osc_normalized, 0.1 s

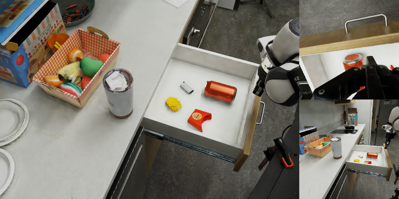R 356 -210 209, 10 -14 -99, -8 99 -15, 0. Camera 274 493 1041, 35 -44 -83, -79 -62 0

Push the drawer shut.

[-0.069, -0.040, -0.022, 0.007, 0.010, 0.023, 1.00]
